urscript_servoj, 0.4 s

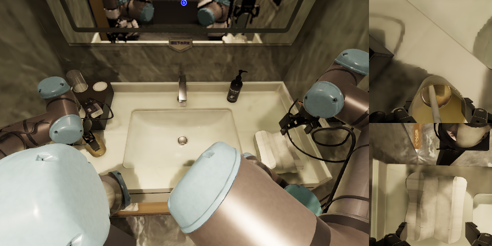R joints 41 -125 134 -100 -90 -50, 261 -437 190, 0 -1 -100, -3 100 -1, 87. L joints -64 -69 -145 -55 90 -103, 303 340 78, 0 0 -100, -77 -64 0, 72. Camera -111 -1 763, 60 -5 -80, -4 -100 3
servoj([0.7206, -2.1779, 2.3386, -1.7371, -1.5740, -0.8777]) # right
rq_move(2) # right
servoj([-1.1090, -1.2031, -2.5388, -0.9670, 1.5685, -1.8015]) # left
rq_move(44) # left

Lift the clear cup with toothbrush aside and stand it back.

rq_move(0) # right
servoj([-1.1117, -1.2170, -2.5461, -0.9480, 1.5687, -1.8044]) # left
rq_move(161) # left
